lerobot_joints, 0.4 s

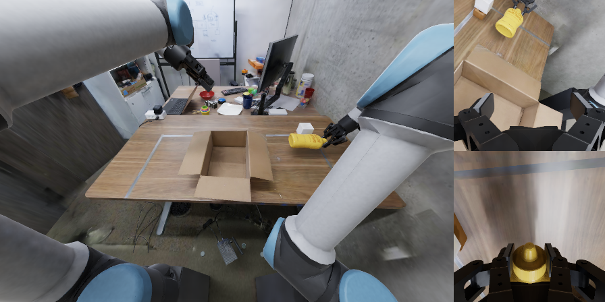R joints -221 -61 88 -99 -70 50, 581 -474 117, 2 43 -90, -100 7 1, 35. L joints -192 -83 82 -88 -138 51, 519 88 428, -17 -73 -67, -83 -25 49, 85. Camera 32 17 615, 69 3 -72, 2 -100 -2
{"right_j1.pos": -221.3, "right_j2.pos": -61.5, "right_j3.pos": 87.5, "right_j4.pos": -99.5, "right_j5.pos": -70.4, "right_j6.pos": 50.0, "right_grip.pos": 41, "left_j1.pos": -191.9, "left_j2.pos": -82.8, "left_j3.pos": 81.9, "left_j4.pos": -87.7, "left_j5.pos": -138.1, "left_j6.pos": 50.7, "left_grip.pos": 100}

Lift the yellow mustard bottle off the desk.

{"right_j1.pos": -221.4, "right_j2.pos": -62.7, "right_j3.pos": 86.4, "right_j4.pos": -97.8, "right_j5.pos": -70.4, "right_j6.pos": 49.9, "right_grip.pos": 0, "left_j1.pos": -190.4, "left_j2.pos": -80.8, "left_j3.pos": 79.2, "left_j4.pos": -83.1, "left_j5.pos": -141.8, "left_j6.pos": 51.8, "left_grip.pos": 100}
